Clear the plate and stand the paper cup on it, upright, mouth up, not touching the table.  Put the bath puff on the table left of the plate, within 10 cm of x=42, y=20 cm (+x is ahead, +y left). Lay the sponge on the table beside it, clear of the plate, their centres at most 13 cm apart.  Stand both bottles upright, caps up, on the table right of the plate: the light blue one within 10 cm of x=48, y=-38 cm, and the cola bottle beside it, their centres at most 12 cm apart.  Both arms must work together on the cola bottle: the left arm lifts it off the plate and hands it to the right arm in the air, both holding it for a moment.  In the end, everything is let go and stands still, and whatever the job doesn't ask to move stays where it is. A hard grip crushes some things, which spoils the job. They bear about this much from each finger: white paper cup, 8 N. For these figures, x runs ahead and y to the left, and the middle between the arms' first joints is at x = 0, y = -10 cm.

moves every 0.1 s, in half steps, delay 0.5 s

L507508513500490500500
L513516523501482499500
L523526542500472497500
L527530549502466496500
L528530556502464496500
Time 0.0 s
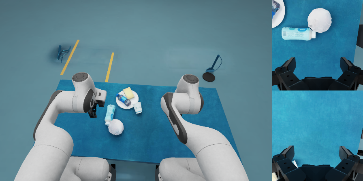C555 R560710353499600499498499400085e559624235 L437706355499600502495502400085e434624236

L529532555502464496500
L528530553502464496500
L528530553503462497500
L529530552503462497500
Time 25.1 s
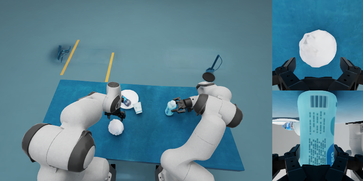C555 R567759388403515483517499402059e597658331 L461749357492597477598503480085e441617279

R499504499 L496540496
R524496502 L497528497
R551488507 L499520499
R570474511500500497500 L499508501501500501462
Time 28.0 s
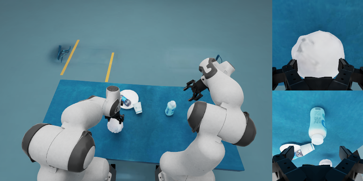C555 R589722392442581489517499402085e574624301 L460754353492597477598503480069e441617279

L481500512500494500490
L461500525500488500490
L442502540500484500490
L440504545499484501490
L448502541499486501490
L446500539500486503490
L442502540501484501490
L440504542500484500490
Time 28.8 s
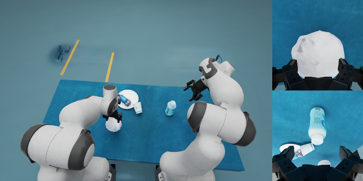C555 R589722392442581489517499402085e574624301 L455753356494597477599503486069e440617280

L442506543500486500490
L443506542499486501490
L445504540499484501490
L442510540499484501490
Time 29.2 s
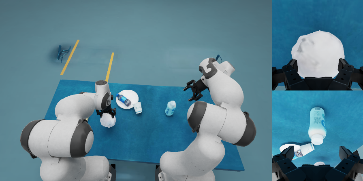C555 R589722392442581489517499402085e574624301 L444753364497597476600503497069e437618286

L443516542499484501490
L458516531499490501490
L464522528499492501490
L465528524501490501490
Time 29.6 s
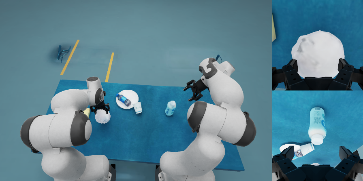C555 R589722392442581489517499402085e574624301 L432754372500597476600502509069e434619293

L470538520501492501490
L483542511
L501530504
L501520504
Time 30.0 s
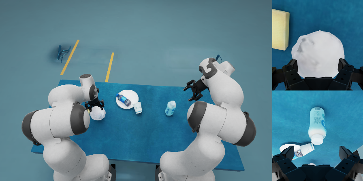C555 R589722392442581489517499402085e574624301 L422757379502597476598503519069e430622301

L497510503
L497504503
L497502503499500501516
L497502503499500501517
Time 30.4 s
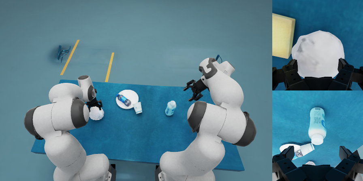C555 R589722392442581489517499402085e574624301 L418764382503597476597503523069e428625307

L497502503500500500517
L499502501501500501508
hold
hold
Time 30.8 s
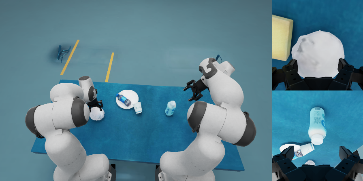C555 R589722392442581489517499402085e574624301 L418765382503597476597503523069e428625308

L498476507
L498452513
L519434526501492501500
L543434534504486502500
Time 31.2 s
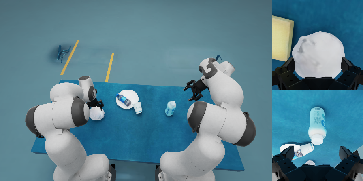C555 R589722392442581489517499402085e574624301 L418765382503597476597503523085e428625308

L565464538506482503500
L567484534506480503500
L560498529507482502500
L561500531507482502500
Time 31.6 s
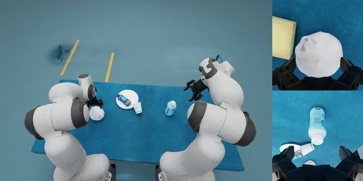C555 R589722392442581489517499402085e574624301 L417759384502597477597504524085e428624307

L564500531508480503500
L565502532508482503500
L563504532508482503500
L561504531506480503500
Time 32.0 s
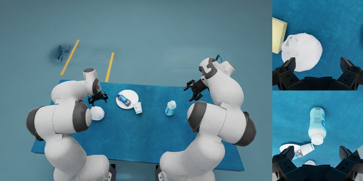C555 R589722392442581489517499402085e574624301 L429752392502598481593505536085e431623304

L563504532506480503500
L564506531507480504500
L560506532508480506500
L558504530507482504500
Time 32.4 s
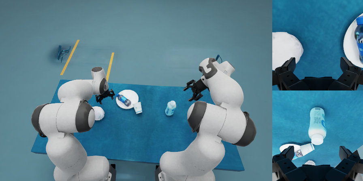C555 R589722392442581489517499402085e574624301 L442752398502599488587504549085e434624306

L556504530506484503500
L544502524506486503500
L535504520506488503500
L528502515506492503500
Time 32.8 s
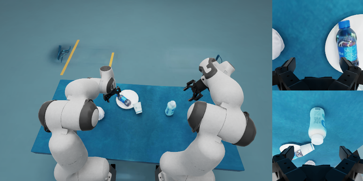C555 R589722392442581489517499402085e574624301 L454753404502600492580503560085e437626310

L521502513503494503500
L517502509501494501500
L514500509501494501500
L512500508
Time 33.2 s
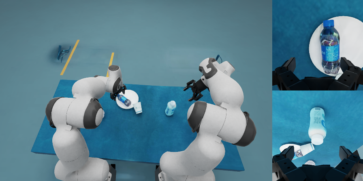C555 R589722392442581489517499402085e574624301 L466754410500600497571502570085e441628313

L512502508501496501500
L514502506
L512502508501496501500
L508500506
